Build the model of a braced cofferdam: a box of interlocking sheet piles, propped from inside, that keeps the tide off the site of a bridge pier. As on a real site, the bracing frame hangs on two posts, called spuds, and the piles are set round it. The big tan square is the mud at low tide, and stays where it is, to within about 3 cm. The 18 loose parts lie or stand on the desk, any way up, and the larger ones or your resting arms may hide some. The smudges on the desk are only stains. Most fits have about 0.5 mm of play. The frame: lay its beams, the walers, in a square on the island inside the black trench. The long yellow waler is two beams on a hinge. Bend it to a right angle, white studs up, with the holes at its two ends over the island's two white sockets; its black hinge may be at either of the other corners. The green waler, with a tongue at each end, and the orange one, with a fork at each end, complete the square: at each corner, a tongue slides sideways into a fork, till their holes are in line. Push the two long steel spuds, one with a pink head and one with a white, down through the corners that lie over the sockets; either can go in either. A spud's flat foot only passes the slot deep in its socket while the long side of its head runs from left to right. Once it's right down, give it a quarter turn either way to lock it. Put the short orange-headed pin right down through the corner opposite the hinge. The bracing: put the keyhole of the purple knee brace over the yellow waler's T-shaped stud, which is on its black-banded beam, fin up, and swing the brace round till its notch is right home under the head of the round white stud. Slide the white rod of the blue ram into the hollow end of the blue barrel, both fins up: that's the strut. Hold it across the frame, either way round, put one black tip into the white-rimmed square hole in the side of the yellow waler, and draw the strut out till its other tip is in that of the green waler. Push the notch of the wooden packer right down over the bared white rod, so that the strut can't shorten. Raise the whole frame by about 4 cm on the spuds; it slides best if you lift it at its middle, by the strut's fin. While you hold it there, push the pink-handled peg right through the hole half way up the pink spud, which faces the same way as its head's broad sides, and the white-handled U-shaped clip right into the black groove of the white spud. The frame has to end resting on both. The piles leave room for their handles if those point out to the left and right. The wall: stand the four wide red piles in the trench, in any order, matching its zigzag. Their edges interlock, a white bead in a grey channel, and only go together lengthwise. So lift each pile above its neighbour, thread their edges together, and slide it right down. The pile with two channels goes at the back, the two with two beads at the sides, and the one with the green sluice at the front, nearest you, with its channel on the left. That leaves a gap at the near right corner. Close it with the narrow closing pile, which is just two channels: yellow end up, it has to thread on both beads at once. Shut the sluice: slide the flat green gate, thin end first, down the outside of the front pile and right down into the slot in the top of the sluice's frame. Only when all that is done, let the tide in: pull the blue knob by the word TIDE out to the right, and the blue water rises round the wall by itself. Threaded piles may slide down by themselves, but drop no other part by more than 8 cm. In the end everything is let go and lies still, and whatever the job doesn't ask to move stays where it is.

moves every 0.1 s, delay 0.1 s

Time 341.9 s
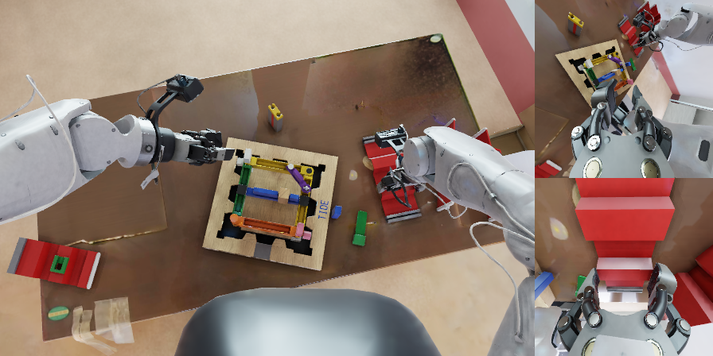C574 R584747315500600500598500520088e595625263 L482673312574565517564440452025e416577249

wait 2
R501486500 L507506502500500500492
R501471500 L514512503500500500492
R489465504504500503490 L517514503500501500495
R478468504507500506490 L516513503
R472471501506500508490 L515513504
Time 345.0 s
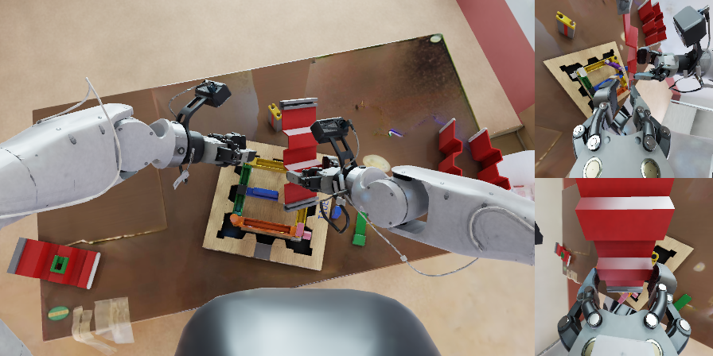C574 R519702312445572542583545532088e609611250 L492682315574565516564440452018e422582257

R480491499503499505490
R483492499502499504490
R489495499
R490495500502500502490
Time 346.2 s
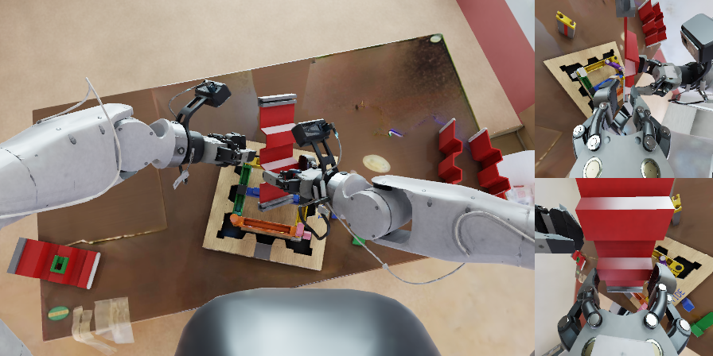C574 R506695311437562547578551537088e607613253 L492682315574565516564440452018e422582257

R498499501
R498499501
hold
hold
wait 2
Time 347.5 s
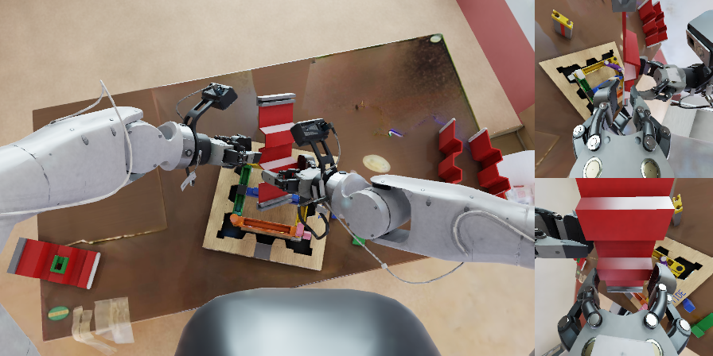C574 R506695311437562547577551537088e606613253 L495685315574565517563439452018e424584259

L509509500
L508507500
L505504500
L505504500
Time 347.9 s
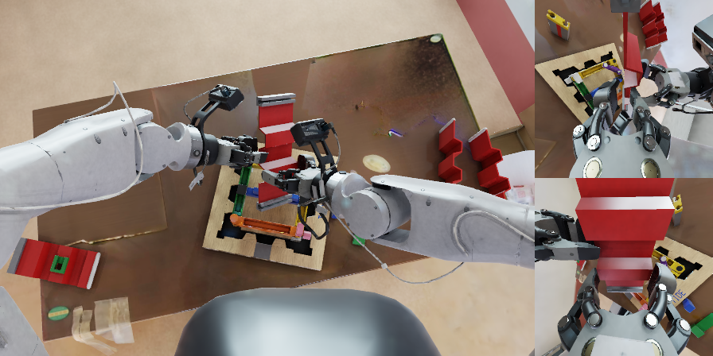C574 R506695311437562547577551537088e606613253 L498687315575564517563439452018e426586261

L506505500
L507506500
L506506500
L503504500
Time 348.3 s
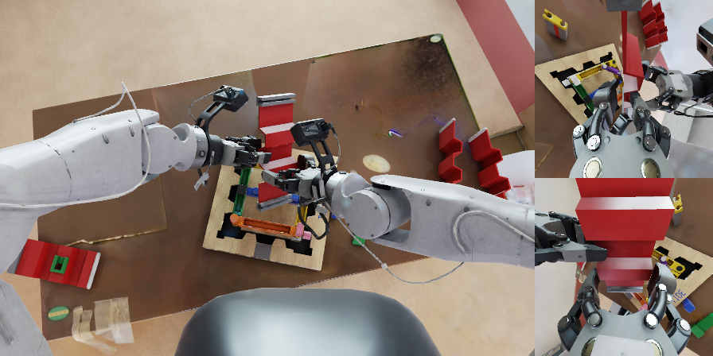C574 R506695311437562547577551537088e606613253 L500689316575564516563439452018e427587262

L502502499
L501500500
hold
L501500500500500500483
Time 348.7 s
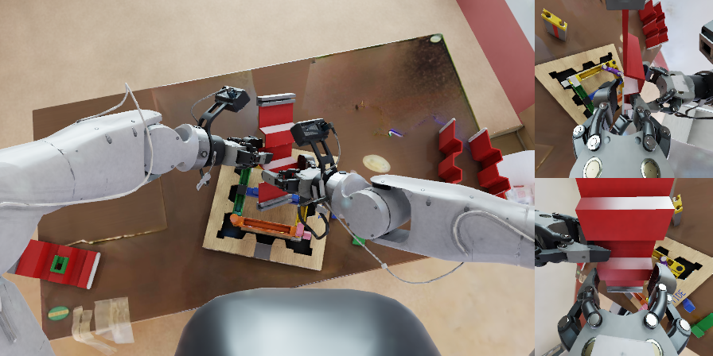C574 R506695311437562547577551537088e606613253 L500689316575564517563439452018e428588262

L501501499500500500483
L501501499500500500492
hold
hold
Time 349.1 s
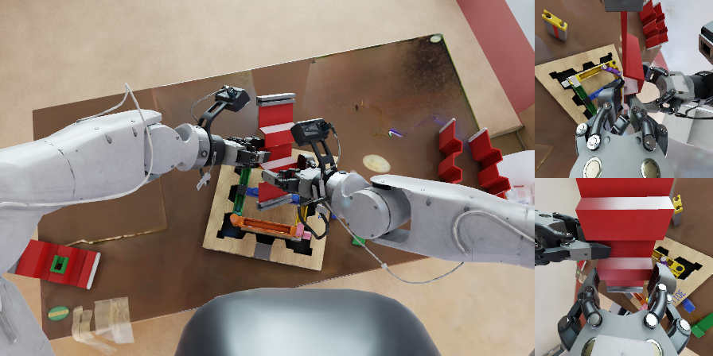C574 R506695311437562547577551537088e606613253 L500689316575564517563439452003e428588262

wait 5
R500500499500500500514
R500500499500500500514
R500500500500500500513
hold
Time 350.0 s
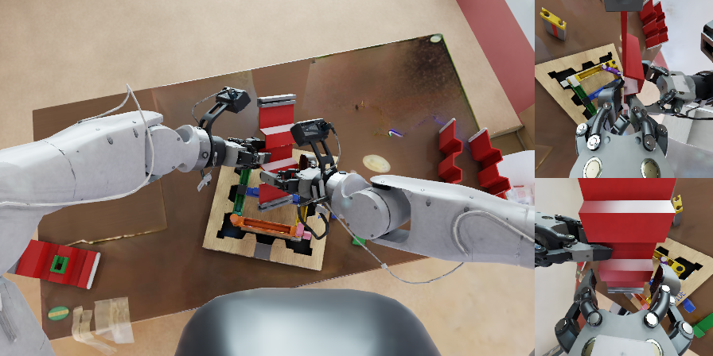C574 R506695311437562547577552537099e607613253 L501690316575564517563439453003e428588263

hold
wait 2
R508493494
R516486488
R519482487498498505500
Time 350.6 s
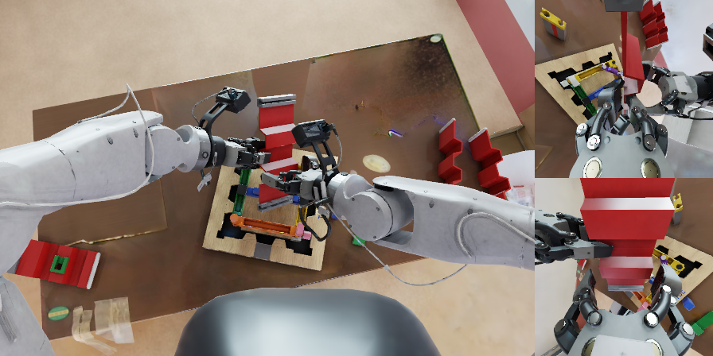C574 R506694310437562546577552537101e607613252 L501690316575564517563439453003e428588263

R518484489496496509500
R516491495493496512500
R511495498492495514500
R511499501491494515500 L498499496497499496498
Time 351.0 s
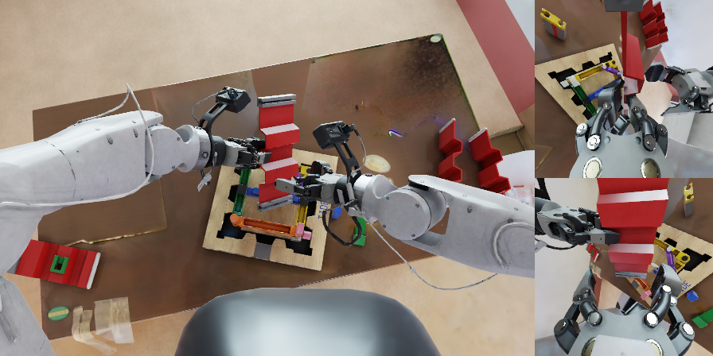C574 R512688304425555536566565538101e616614244 L501690316575564517563439453003e427588263

R510502499490494515500 L496499491495499491498
R510503501490495514500 L493501487492498487498
R509503500490494515500 L492502484490498486498
R510503501491494515500 L492502484490497485498
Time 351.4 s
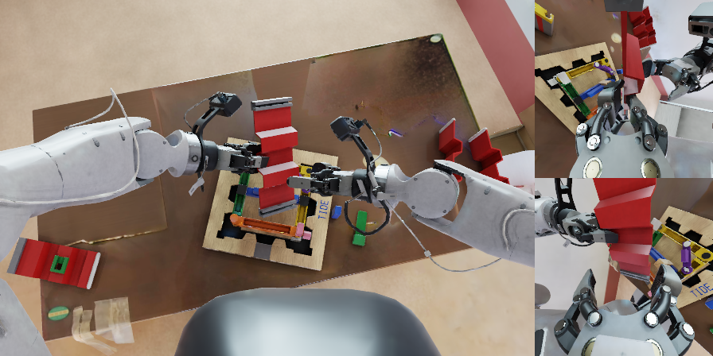C574 R515686303411541520546582534101e619620243 L499688312583554513554427458003e421592263

R510505500490494514500 L493502484490497484498e465528500
R508505500490493514500 L492502484490497485498e462533498
R506505500491493514500 L494499484490498484498
R506506500491493514500 L495498484491498484498
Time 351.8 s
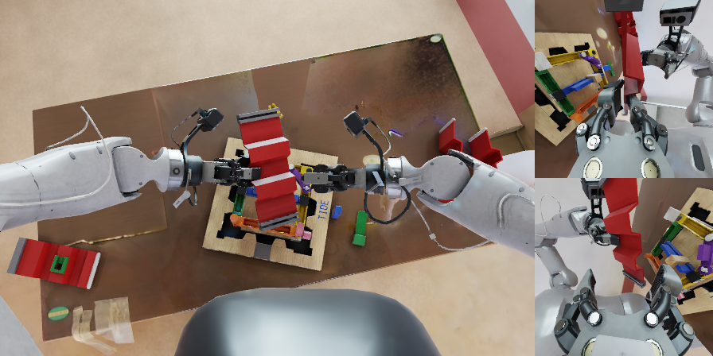C574 R518686303403522506523594525101e617627246 L496689306593537510538413469003e409602262

R506506498490493515500 L494501485490497484498e472534494
R505506498490493514500 L493501486490497485498e471537491
R504507498491493514500 L493499487491497485498
R502505499495496508500e494527502 L496499493495498491498
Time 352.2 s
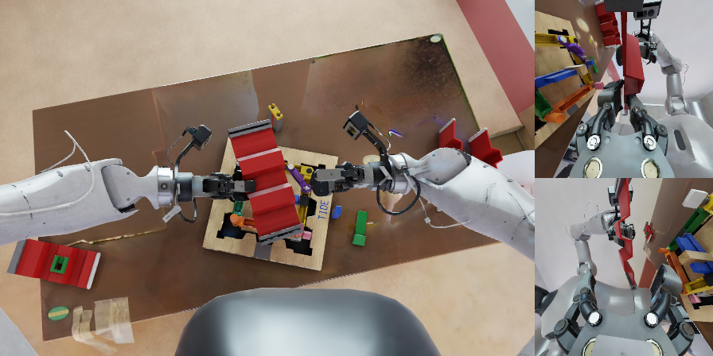C574 R520686302400501494500599512101e613637250 L494688299598517509518403481003e399614260

R495506499498499502500e499516498 L498501496497499495498e487518492
R492501499 L499499498498499496498e485518490
R492501499 L498500498498499497498
R491500498 L499499498499500497498
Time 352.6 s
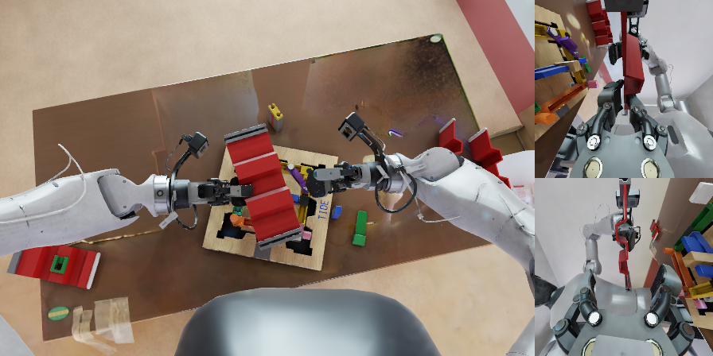C574 R519687302400496492496599510101e611643251 L493688297599510510511402486003e395621257

R491500498 L500499498499500497498e490514492
R491500498e500507499 L499500499498499497498e487517489
R494501498e501508497
L499499498499499498498
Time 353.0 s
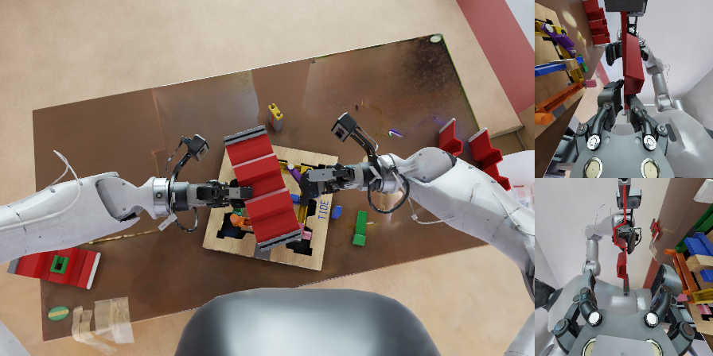C574 R515687302400497491496599510101e610644251 L493688297599506510507401487003e392626255

L499499497498499497498
L499499497498500497498e493512493
Le493510493
hold
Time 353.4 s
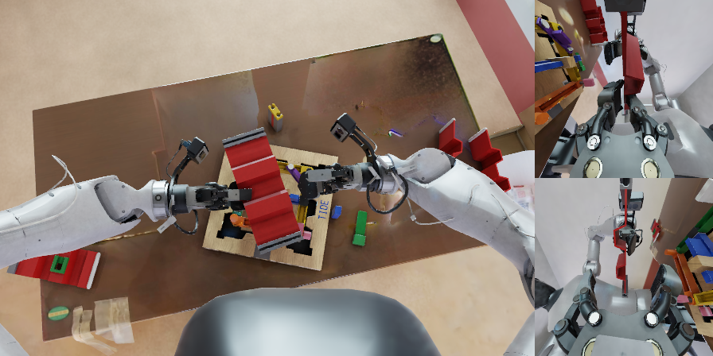C574 R515688302400496491495599509101e610645251 L493688296599504510505401489003e390628254

hold
hold
hold
R492499498499500500460
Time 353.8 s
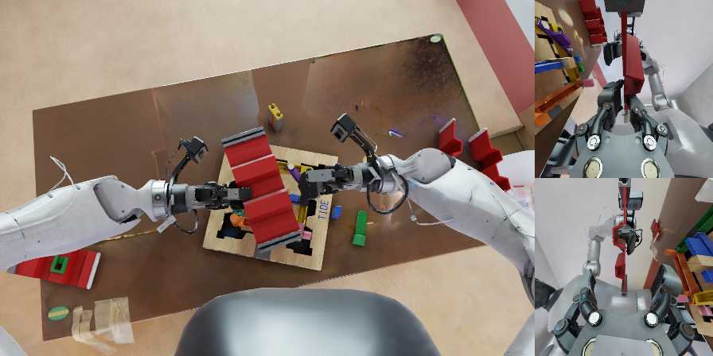C574 R515688302400496491495599509101e610645251 L493688296599503510504401489003e390629253

R485499497499500500460
R487499497500499500460
R488498498500499500460
R488498499500500499460
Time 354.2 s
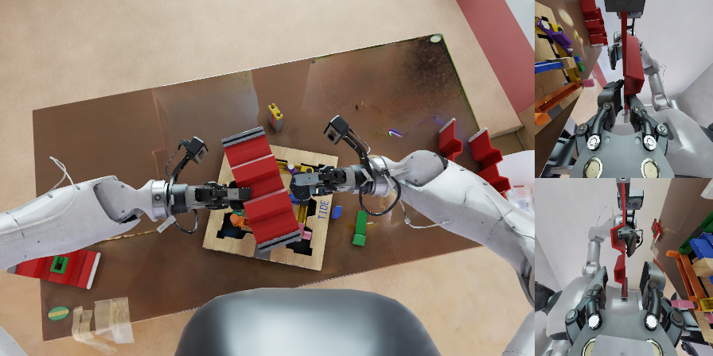C574 R511688301400496492496600508052e609645252 L493688296599503510504401489003e390629253

R487498498500500499472
R489498499501499500488e498505500
R493499499e499506499
R494499500
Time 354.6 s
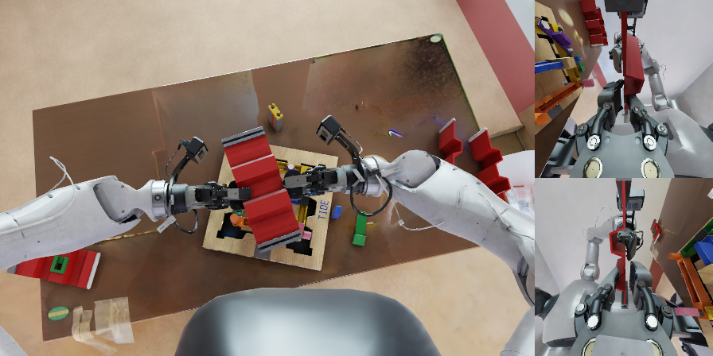C574 R507687300400497492496600509017e609645252 L493688296599503510504401489003e390629253

R494500500
R492500500
R492500499
R494499499
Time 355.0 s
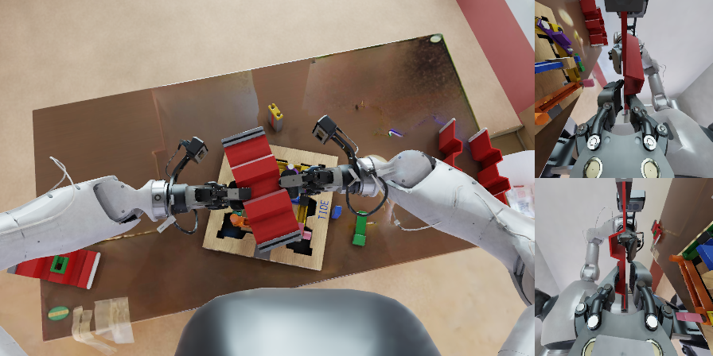C574 R505687301400497492496600509017e608646253 L493688296599503510504401489003e390629253

R497499499
hold
hold
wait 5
R500500500500500500483
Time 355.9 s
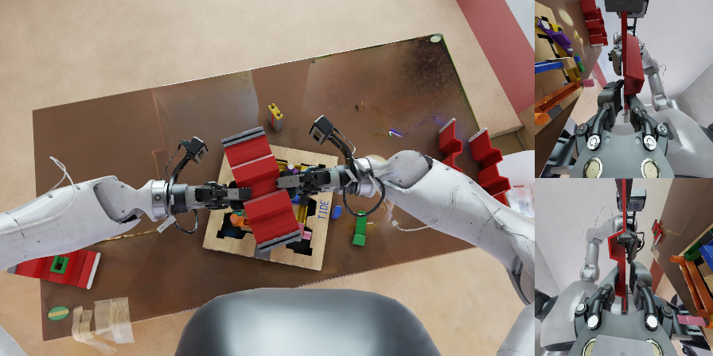C574 R504687300400497492496600509017e607646253 L493688296599503510504401489003e390629253

R500500500500500500483
R500500500500500500492
hold
hold
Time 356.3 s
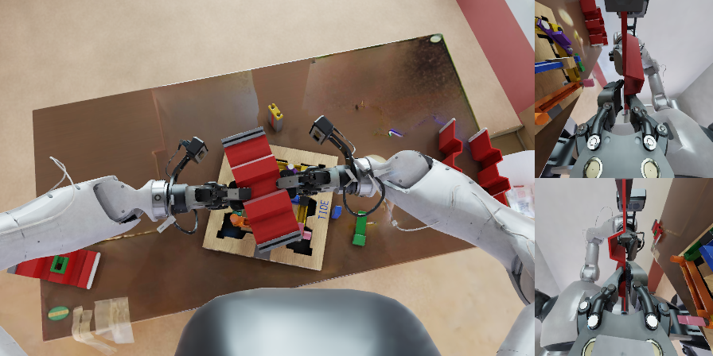C574 R504687300400497492496600509003e607646253 L493688296599503510504401489003e390629253

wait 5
L500500500500500500514
L500500500500500500514
L500500500500500500511
hold
hold
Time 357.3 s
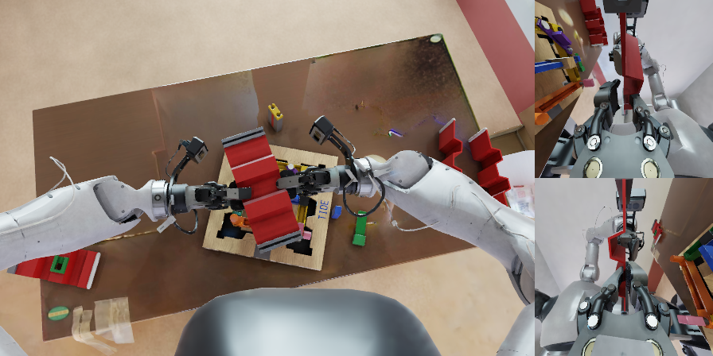C574 R504687300400497492496600509003e607646253 L493688296599503510504401489016e389629252

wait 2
L487500499
L473499498
L464502501501499504500
L462505502502498507500e479498473
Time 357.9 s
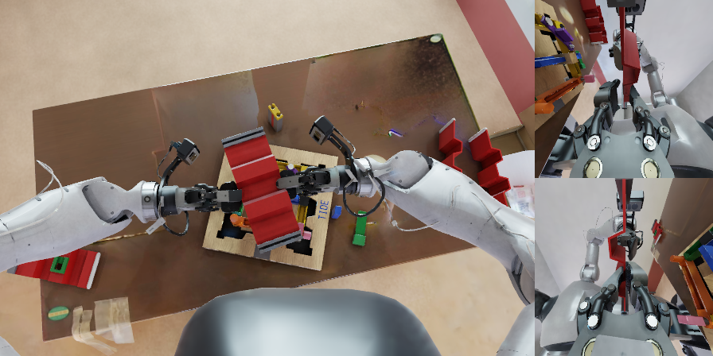C574 R504687300400497492496600509003e607646253 L486688295599504509505401489016e386629249

L462506502503499508500e479499472
L463507502503499509500
L464510503503499511500
L463509504504498511500
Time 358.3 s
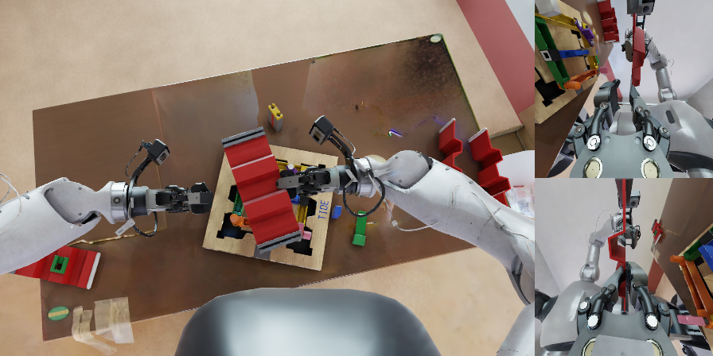C574 R504687300400497492496600509003e607646253 L472691294598516510517403486016e380627239

L476506503502499507500
R500501502502499497498 L476507503502499507500
R500502504505497495498 L470510502503499510500
R501502507506497494498e496498504 L462512504504499512500
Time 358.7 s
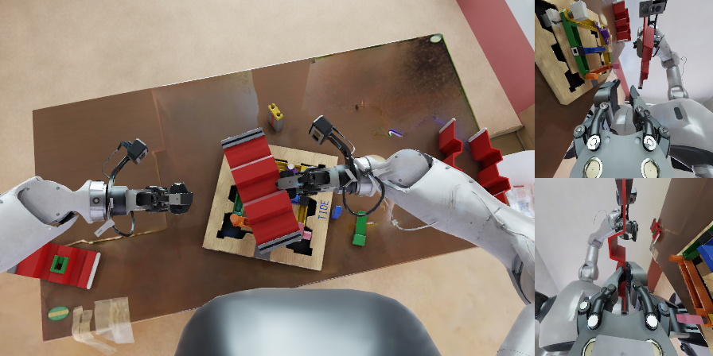C574 R504688300401499490498599511003e607646253 L461694295595527512529406483016e377625233

R501502506504498496498e498501502 L476506503502499507500
R501501507505497496498 L476506503502499507500
R501505506506496493498 L469510501503500510500
R501503509508495492498 L462512504503499511500
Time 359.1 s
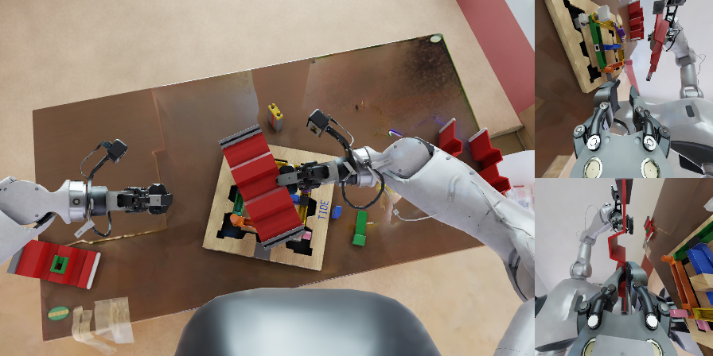C574 R504689302401508485505598518003e605645255 L449697295591539513541411479016e374624228

R501501506506497495498 L476507503502499507500
R501501507505497495498 L476507502502499507500
R502504507507496493498 L469510501503499510500
R502503510508495492498 L462511503503498512500
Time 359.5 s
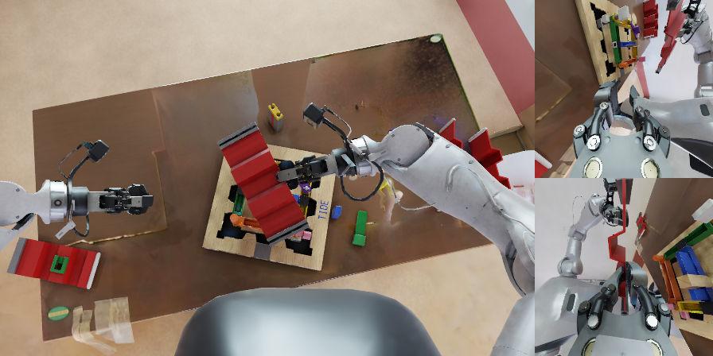C574 R504690305403518481512595528003e603642258 L438701295586549515552418477016e373624223

R501501506505497495498 L476506503502499507500
R501502507505497495498 L476506503502499507500
R502504508507496493498 L469510502503500510500
R501503510509495491498 L462511503503499511500
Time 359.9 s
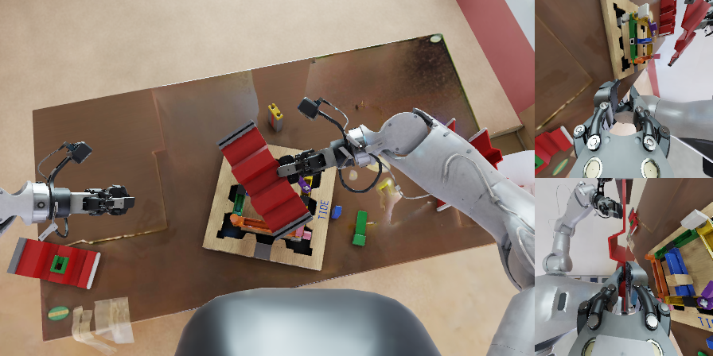C574 R505691307407528477518591537003e600640260 L427704296578559517562426475016e372624219

R501501506506497495498 L477505503502499506500
R501501506506497495498 L476505503503499507500
R503504508507496492498 L469509503503499510500
R501502510508495492498 L466509503503498510500
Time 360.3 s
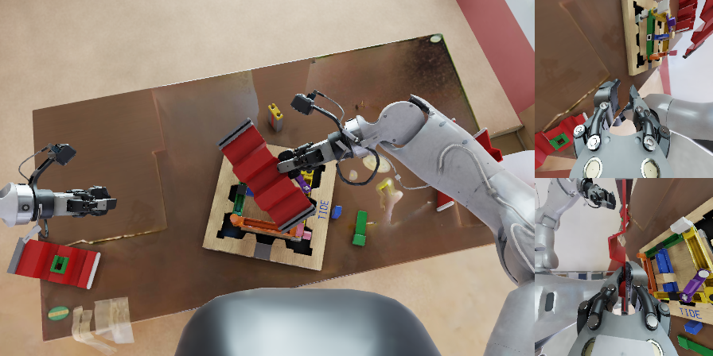C574 R505692310411538476524585547003e597636262 L415708296571568520571435473016e371625216

R501502511510494490498 L473507503503499508500
R502505512512493488498 L477505503502499507500
R502503514513492488498 L486503502501499504500
R502503514512492487498 L494500501
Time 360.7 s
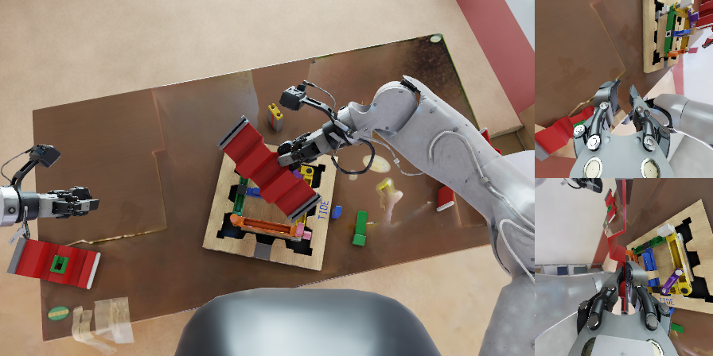C574 R506693314420555475530573562003e591632265 L406711296563575523578443472016e371625214

R502504514512493487498 L498500501
R501503514513492488498
R502503514513492488498
R502503515513492487498
